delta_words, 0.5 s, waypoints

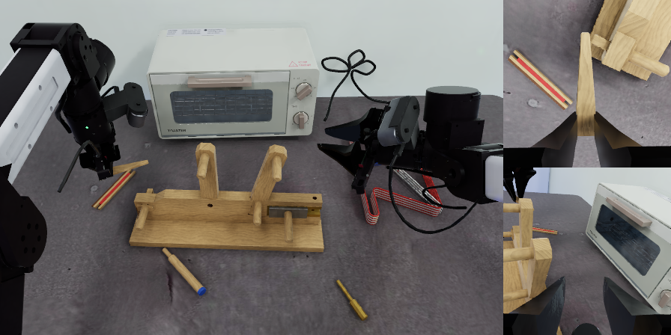R 123 400 490, -84 25 49, 45 -19 87, 32. L -254 472 499, -2 99 10, 36 10 -93, 15. Camera 606, 0 69 73, 100 0 0

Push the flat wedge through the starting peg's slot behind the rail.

R right 0 tipaway 0 open 1 L left 26 down 70 away 17 tipnear 4 cw 26 tipleft 1 close 15
